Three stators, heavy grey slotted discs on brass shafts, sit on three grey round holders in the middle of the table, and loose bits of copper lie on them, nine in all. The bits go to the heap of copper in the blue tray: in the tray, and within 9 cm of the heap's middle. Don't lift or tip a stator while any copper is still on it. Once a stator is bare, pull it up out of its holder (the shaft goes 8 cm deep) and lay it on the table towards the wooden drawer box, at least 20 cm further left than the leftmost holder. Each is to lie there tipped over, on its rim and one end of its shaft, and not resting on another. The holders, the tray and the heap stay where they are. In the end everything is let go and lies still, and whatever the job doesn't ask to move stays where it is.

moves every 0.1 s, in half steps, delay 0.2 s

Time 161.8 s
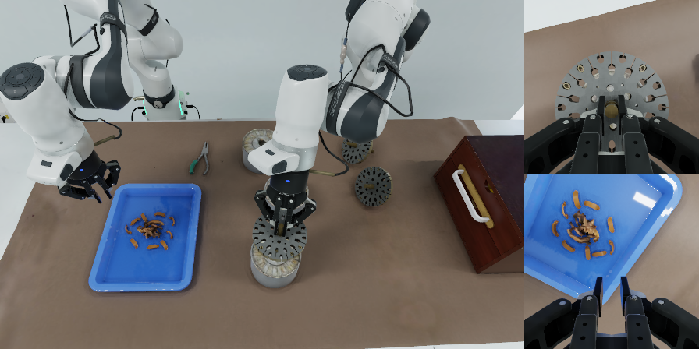C554 R405669355500600501416500445021e403580473 L512662329491591459402500521016e584604457

L639440536499492470490
L672460545498488458490
L694486552496484444490
L700502558495480438490
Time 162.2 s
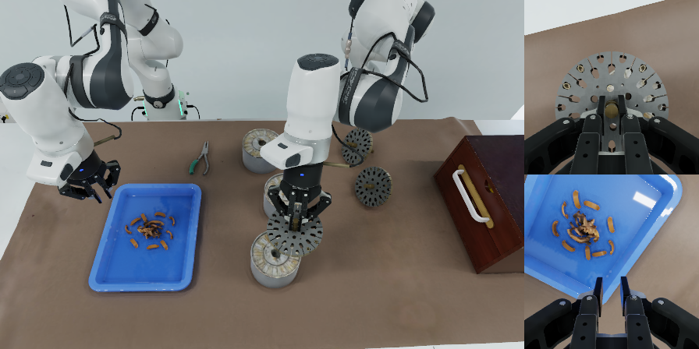C554 R405669355500600501416500445021e403580473 L520658330496591459402504519016e585601459

L692516560495476436490
L682522560493474434490
L674522557493476434490
L666518553493476436490
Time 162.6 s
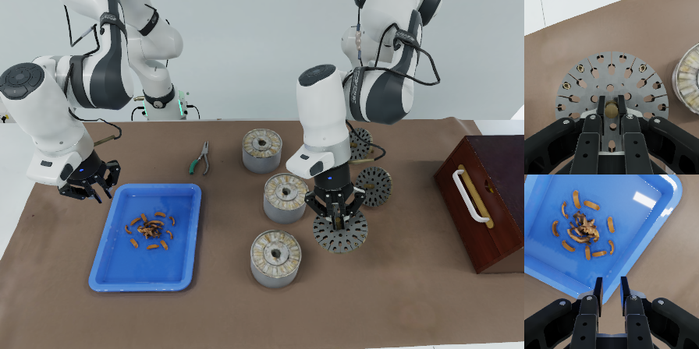C554 R405669355500600501416500445021e403580473 L550666335529587460407535511016e589594465

L658510547492478442490
L652500542492480446490
L639496534492482452490
L625496529492484456490
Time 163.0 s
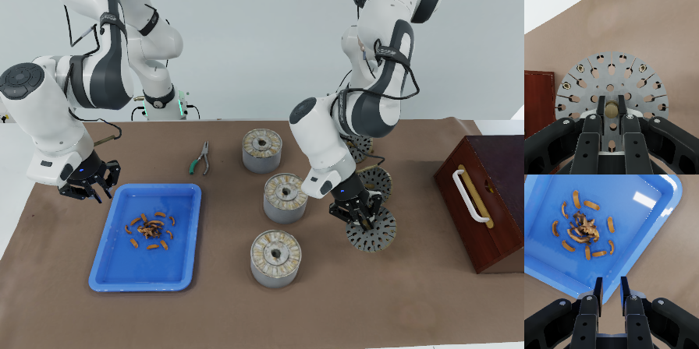C554 R405669355500600501416500445021e403580473 L572679342556575464421561502016e588594467

L597502522492488464490
L575508515491490468490
L552508508491492474490
L538504502491494480490
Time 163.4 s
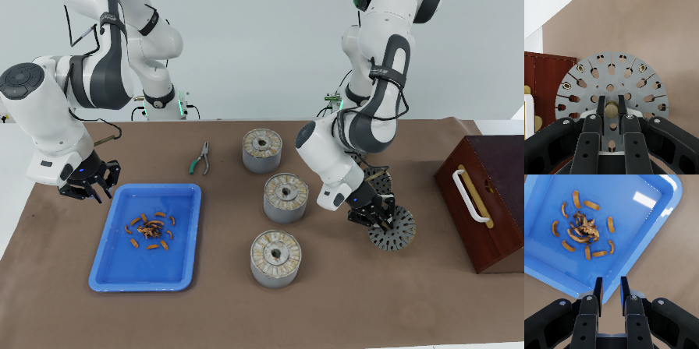C554 R405669355500600501416500445021e403580473 L588689346569564467431573497016e588594465

L526492495493494484490
L522480491493496486490
L521468487491496486490
L520472489493496488490
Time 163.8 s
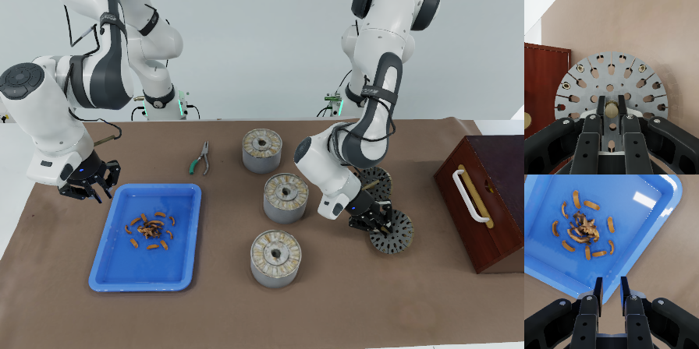C554 R405669355500600501416500445021e403580473 L591698348573561469435576496016e587597462

L518476491492496490490
L518482491492496490490
L518486493492494492490
L518492493494494492490
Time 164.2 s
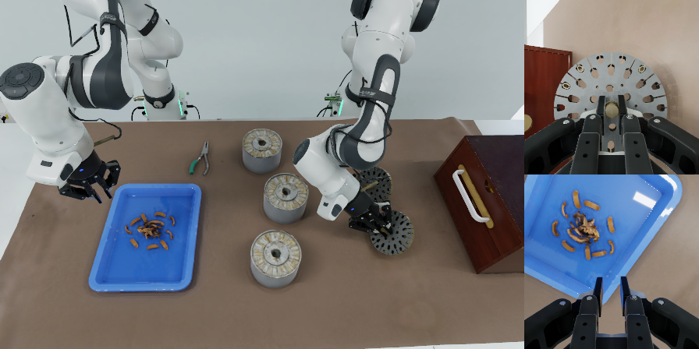C554 R405669355500600501416500445021e403580473 L591699348574559467436577496016e587598462

L518496493494494492490
L518502493494494492490
L518502495494494492490
L518500495494494494490
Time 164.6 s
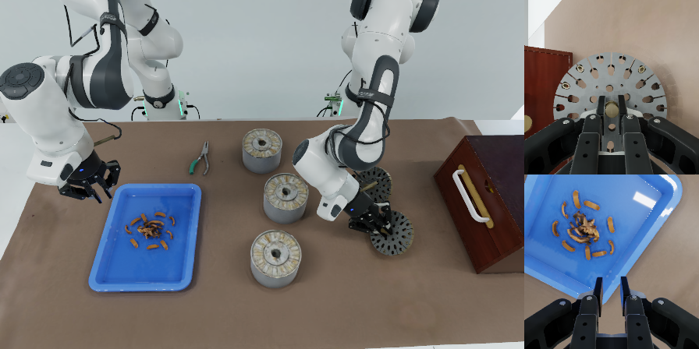C554 R405669355500600501416500445021e403580473 L591699347574558467437578496016e587598462

L518500497494492494490
L518498497494492496490
L518498497496492496490
L518498497496492496490
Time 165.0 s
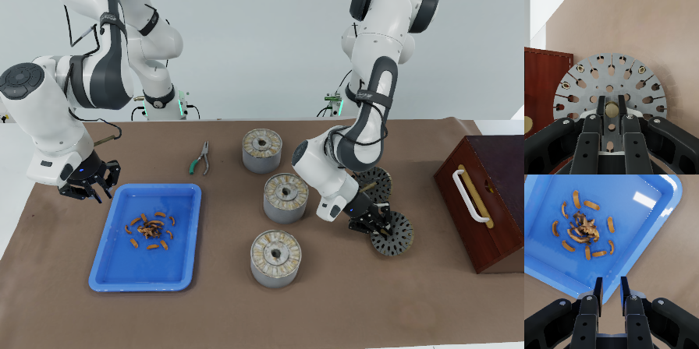C554 R405669355500600501416500445021e403580473 L591700347574558466438578496016e586598461

L516498497496494496490
L510498496498494496490
L504498498
hold
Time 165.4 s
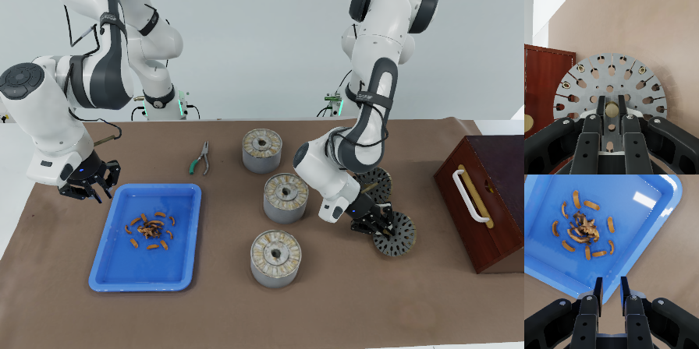C554 R405669355500600501416500445021e403580473 L593700347576556467439579493016e586599461

L498496500
L498494500
L498494500
L498494500
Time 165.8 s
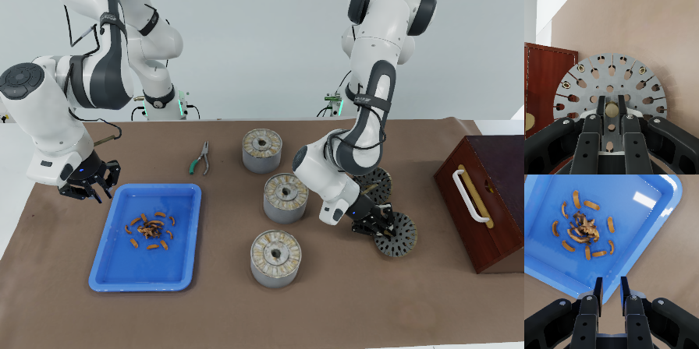C554 R405669355500600501416500445021e403580473 L594700347577555468440580492016e585600460

L498494500
L498494500
L498494500
L498494500
L498494500
L498496500
L498496500500502500535
L498496500500502500535
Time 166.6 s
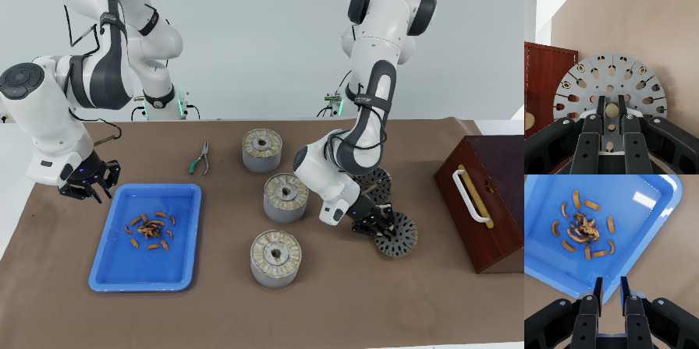C554 R405669355500600501416500445021e403580473 L594700347577555468440579492016e585600460

L490490504500502500535
L482484509500502500523
L465476521502502500510
L451470534
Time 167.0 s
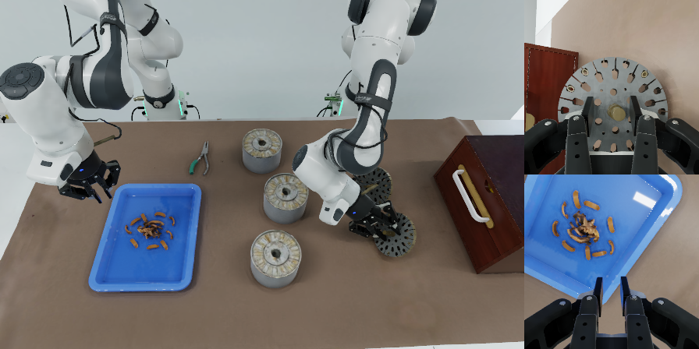C554 R405669355500600501416500445021e403580473 L593699346577555467439579491046e585600461

L438454541508500506500
L432442547513500517500
L450434538521502531500
L473430529526502543500
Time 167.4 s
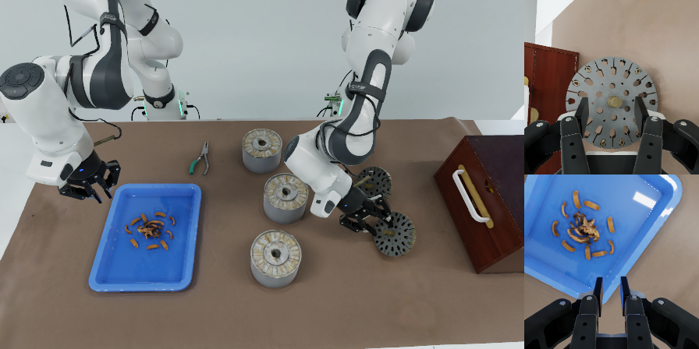C554 R405669355500600501416500445021e403580473 L585693348575558467437577491051e585597464

L499434518528502551500
L514442509528504557500
L518452503526504559500
L516458503526504559500
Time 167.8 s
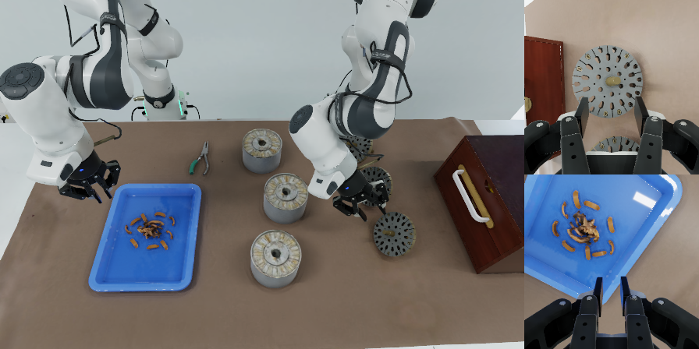C554 R405669355500600501416500445021e403580473 L578681352560576475421561498051e589591470

L510460502526504557500
L504460500526504557500
L502456500526504555500
L504450502526504553500
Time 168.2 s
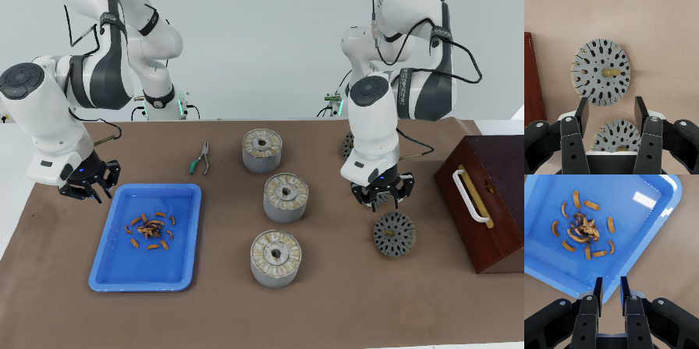C554 R405669355500600501416500445021e403580473 L580672352532594486406532504051e596587473

L504456502522504541500
L504466500519504531500
L498490500513504517500
L494510498510504508500
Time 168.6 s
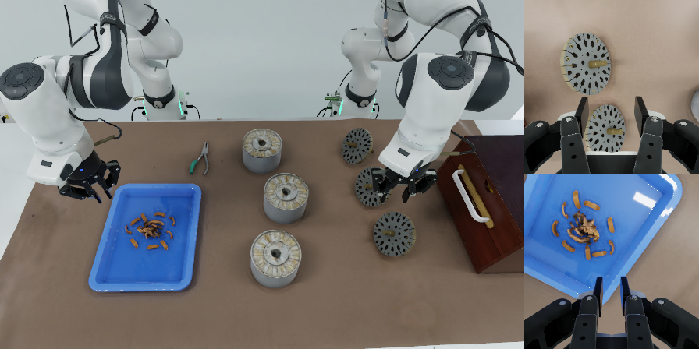C554 R405669355500600501416500445021e403580473 L582661352506600495400506507051e601587473

L492524498508504504500
L494526500508502502500
L498524500506502502500
L500520500506502502500
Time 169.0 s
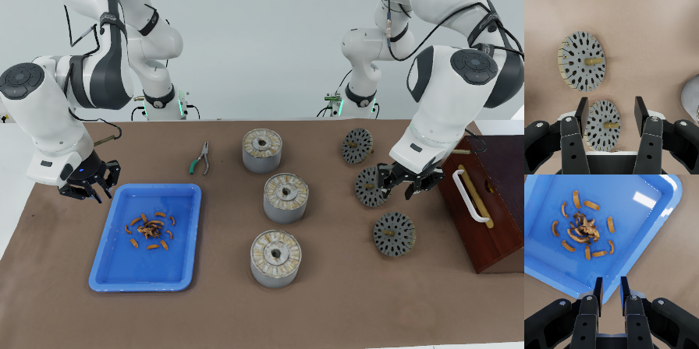C554 R405669355500600501416500445021e403580473 L581659352501600498400501508051e602588472

L502516500
L502512500
L502506500
hold
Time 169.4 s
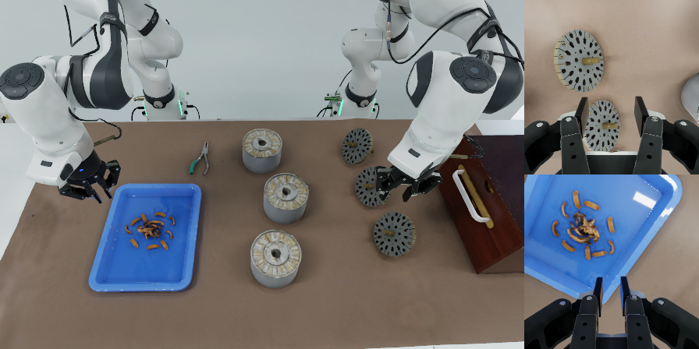C554 R405669355500600501416500445021e403580473 L581661352500600500400500509051e602589470

hold
L498496502
hold
hold
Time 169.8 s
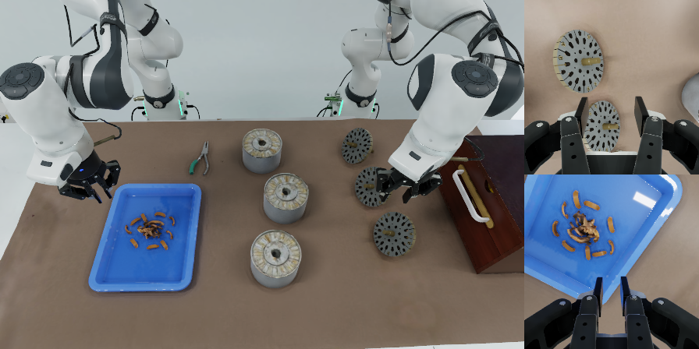C554 R405669355500600501416500445021e403580473 L581662351500600500400499509051e603589470

hold
hold
hold
hold
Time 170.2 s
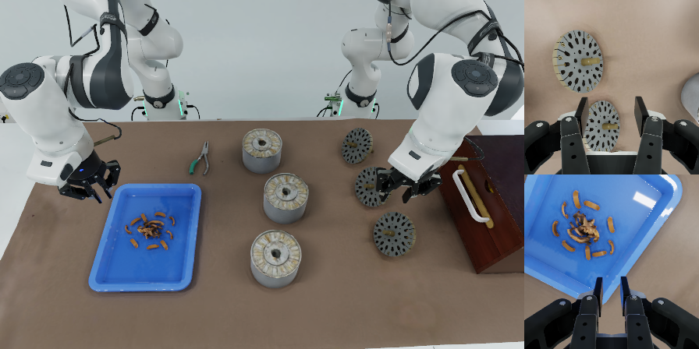C554 R405669355500600501416500445021e403580473 L581662351499600500400499509051e602589470

hold
hold
hold
hold
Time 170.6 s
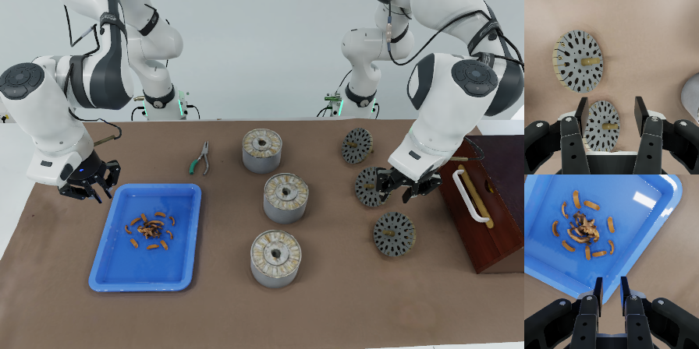C554 R405669355500600501416500445021e403580473 L581662351499600500400499509051e602589470

hold
hold
hold
hold
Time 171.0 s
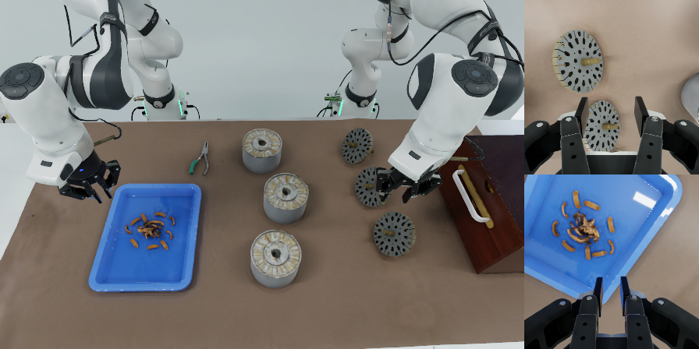C554 R405669355500600501416500445021e403580473 L581662351499600500400499509051e602589470

done
